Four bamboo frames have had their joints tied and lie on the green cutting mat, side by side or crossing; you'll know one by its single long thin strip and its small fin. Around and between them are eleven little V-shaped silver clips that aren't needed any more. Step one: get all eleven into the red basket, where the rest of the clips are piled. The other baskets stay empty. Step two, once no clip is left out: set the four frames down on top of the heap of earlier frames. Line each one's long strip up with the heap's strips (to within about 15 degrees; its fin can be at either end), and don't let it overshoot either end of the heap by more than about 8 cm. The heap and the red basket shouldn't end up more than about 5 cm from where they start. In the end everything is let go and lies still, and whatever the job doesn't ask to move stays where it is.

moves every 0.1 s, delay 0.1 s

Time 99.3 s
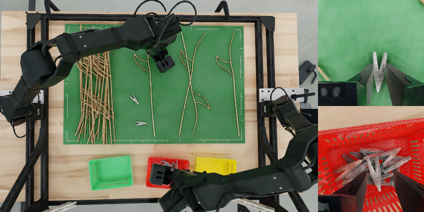C588 R514663190471594484407476526031 L505673309522597512553498415013

L500501500500500500488
L500500500500500500488
hold
R500495500 L498497499
R500489500 L496494499
R500484500 L496491498
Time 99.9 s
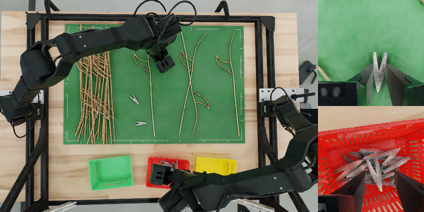C588 R514661190471595484407476526031 L504672308522597512553498415013

R500485500 L497489498
R500485500 L496490498
R500485500 L496490498
R500491501 L497494499
R500497501 L499498500
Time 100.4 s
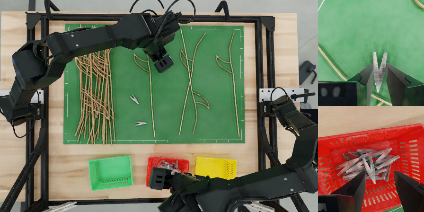C588 R514654190471594484407476526031 L502667308522597512553498415013

hold
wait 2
R506497503500502498500
R523489513500508495500
R544480527500515490500
R563474538501522486500
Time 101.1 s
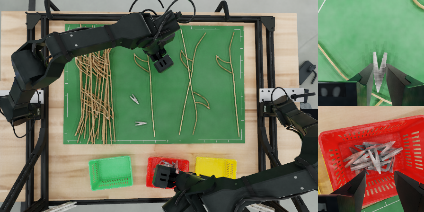C588 R522650195476596487408482536031 L502667308522597512553498415013

R577474546502527483500
R585477550503529483500
R585481550504528485500
R577487545505525487500
R561492536505521490500
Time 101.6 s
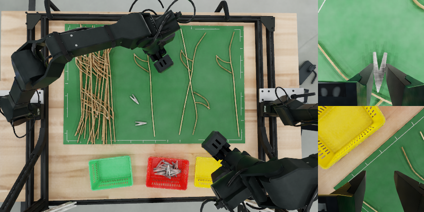C588 R561637219498600500432499573031 L502667308522597512553498415013

R538496522504513494500
R515499509501505498500
R502500502
hold
hold
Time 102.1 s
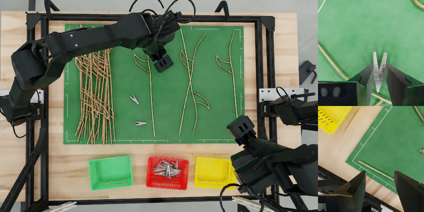C588 R570636225503600503441500581031 L502667308522597512553498415013

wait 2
L504499493501501499490
L514497474501506498490
L527494445501513497490
L536490417501519495490
L537487395501522493490
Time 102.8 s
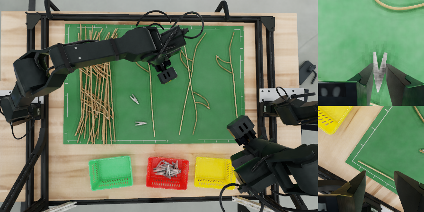C588 R570636224503600503441500581031 L511665289527596510539499408013

L531485378501525492490
L520484368500527492490
L507484364499528492490
L494484368498527493490
L484486379498524493490
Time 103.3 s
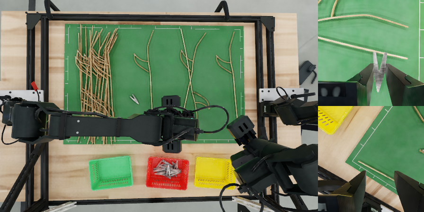C588 R570636224503600503441500581031 L521658225541591493493496400013

L478487398498520494490
L478490424498515496490
L485494455498509498490
L494497483499504499490
L499499498
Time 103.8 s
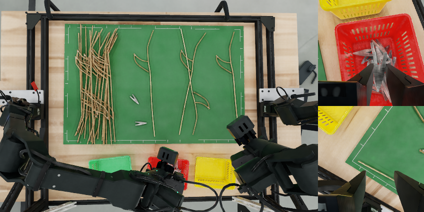C588 R570636224503600503441500581031 L513655192544588481470494405013

hold
hold
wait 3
L499505498
L499510498
L499514499
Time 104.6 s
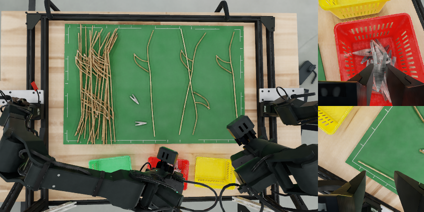C588 R570636224503600503441500581031 L513656192544588481470494405013

L499513499
L500514500
L500514501
L500509500500499500520
L500503500500499500520
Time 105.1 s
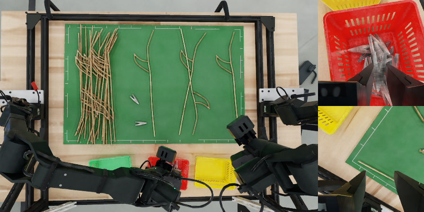C588 R570636224503600503441500581031 L513662192544588481470494405015

L500500500500499500516
hold
hold
hold
hold
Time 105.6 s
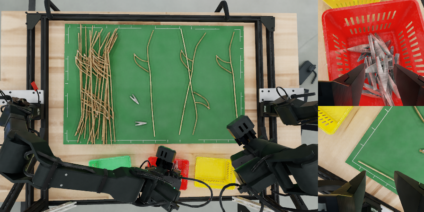C588 R570636224503600503441500581031 L512662192544588481470494405031

L500496500
L500491501
L500487500
L501486500
L501487500
L500488499
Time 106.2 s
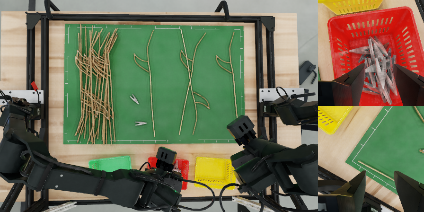C588 R570636224503600503441500581031 L513657192544588481470494405031

L500488499
L500488500
L500487500
L501487500
L500492500
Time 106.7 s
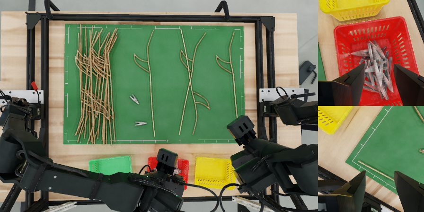C588 R570636224503600503441500581031 L513651192544588481470494405031

L500497500
hold
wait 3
L497505512502498503500
L487517541505494512500
L472528575508488522500
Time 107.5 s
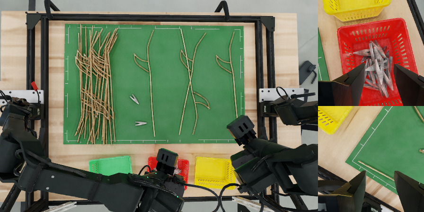C588 R570636224503600503441500581031 L511652198540590484474495404031

L456531594509484529500
L445526592509483531500
L445517574506486528500
L461507546503491519500
L483502517501496508500
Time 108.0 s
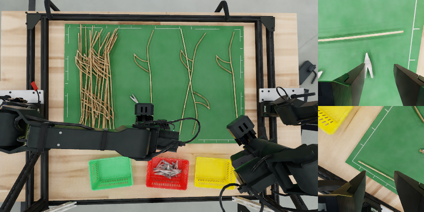C588 R570636224503600503441500581031 L487661237496600501500501400031

L497499502
hold
hold
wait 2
L498504501500498500500
L496510500500497500500
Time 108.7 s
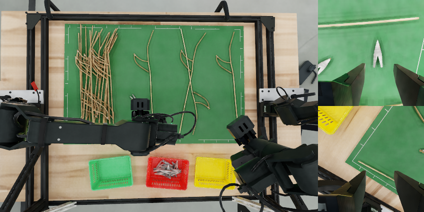C588 R570636224503600503441500581031 L486661237495600501501501400031

L496513500
L496512500500498500500
L497512499500498500500
L498512499
L499512499499499500500
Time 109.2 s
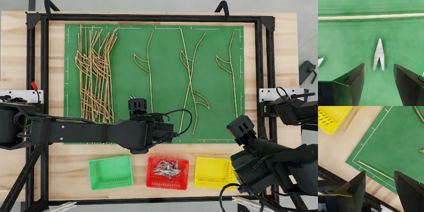C588 R570636224503600503441500581031 L484667237496600501505501400031

L500513500
L500513500
L499512500
L499508499
L500504500500500500468
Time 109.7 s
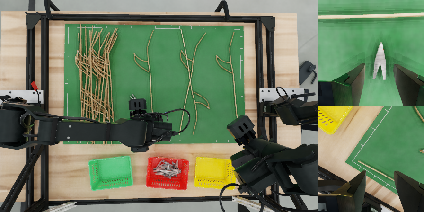C588 R570636224503600503441500581031 L484673237495600500506501400031

L500501500500500500468
L500501500500500500481
L499501499500500500488
L499501500500500500488
L500501500500500500488
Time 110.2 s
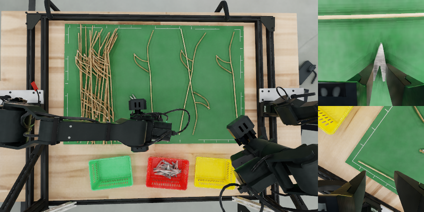C588 R570636224503600503441500581031 L484673237496600500506501400013

L500495500
L500489499
L500485500
L501484500
L500485500
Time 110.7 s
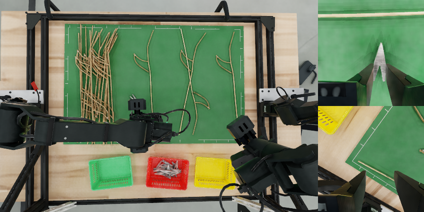C588 R570636224503600503441500581031 L484668237495600501506501400013

L500485500
L501490500
L501495500
hold
hold
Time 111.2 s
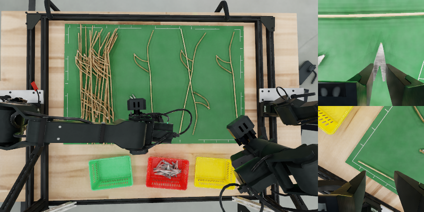C588 R570636224503600503441500581031 L484665237495600500506501400013

L507497491500505497490
L524490469499519491490
L542481440499535484490
L548473416499545479490
L540469406499546477490
L527470414500540479490
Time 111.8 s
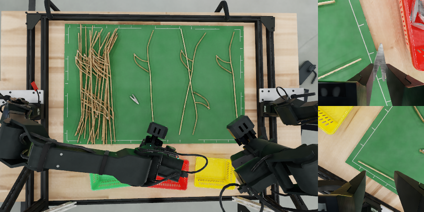C588 R570636224503600503441500581031 L502656207520598493451504413013

L514480442500527486490
L506491477500511494490
L502499497
hold
hold
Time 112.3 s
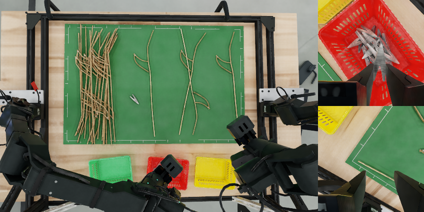C588 R570636224503600503441500581031 L506651193530595487433511427013

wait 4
L500505499
L499510500
L500512500
L499512500
L500510500
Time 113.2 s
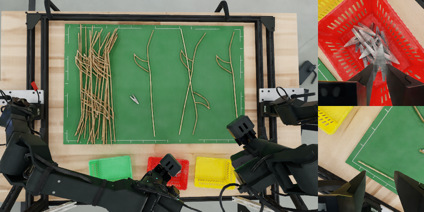C588 R570636224503600503441500581031 L506656192529595487433511427013

L500512500
L501507500
L500506500
L500507501
L500506501
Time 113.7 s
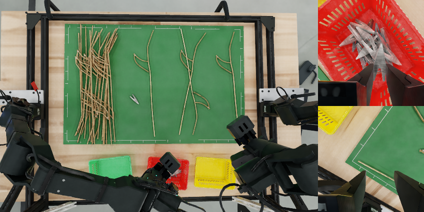C588 R570636224503600503441500581031 L506660193529595487433511427013

L501503500500500500520
L501500500500500500520
L501499500500500500516
hold
hold
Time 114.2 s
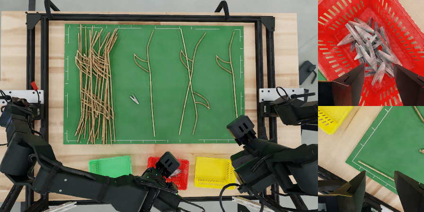C588 R570636224503600503441500581031 L506661192529595487433510427031

hold
hold
L500495500
L500489500
L500486500
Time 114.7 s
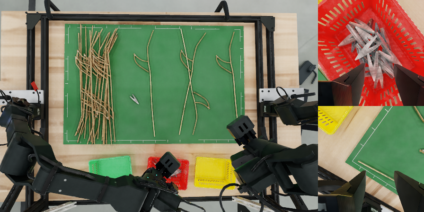C588 R570636224503600503441500581031 L506659192529595487433510427031

L500486500
L500486500
L500487500
L500491500
L500497500
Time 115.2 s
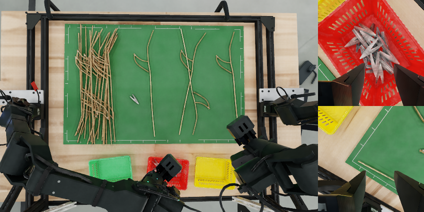C588 R570636224503600503441500581031 L506653192529595487433510427031

hold
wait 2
L500502509501500501500
L499507534504501503500
L496513566508502507500
L489517591511503510500
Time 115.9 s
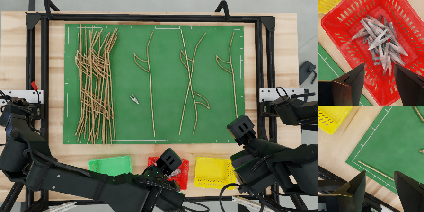C588 R570636224503600503441500581031 L506655205525596491432511428031

L477520604511503512500
L465519604509504514500
L456518595506504515500
L453514579503504514500
L457511557501503511500
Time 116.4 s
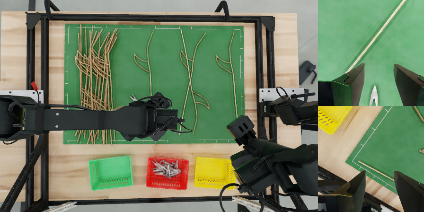C588 R570636224503600503441500581031 L487663253501600501425501434031

L472506533500502507500
L488502512500501503500
L497500502
hold
hold
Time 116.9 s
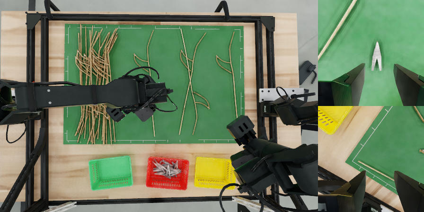C588 R570636224503600503441500581031 L480664261495600501424497435031

hold
L499505502
L498510504
L498512504499500500500
L498513503
L499513501
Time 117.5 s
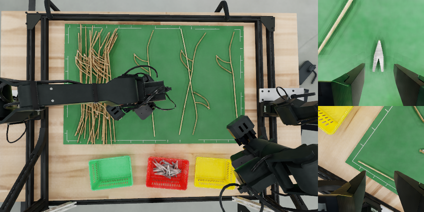C588 R570636224503600503441500581031 L479668262495600500424496435031

L500513500
L499508500
L499507499
L500509499
L500508499
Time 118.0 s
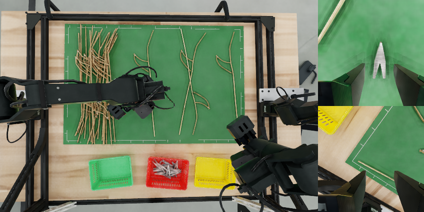C588 R570636224503600503441500581031 L479672262495600500424496435031

L500504500500499500468
L499501500500499500468
L499500500500500500481
L499500500500500500488
L499501500500500500488
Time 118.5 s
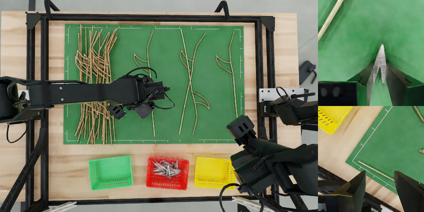C588 R570636224503600503441500581031 L479673262496600500425497434013

L500501500500500500488
L500495500
L500488499
L500485500
L500485500
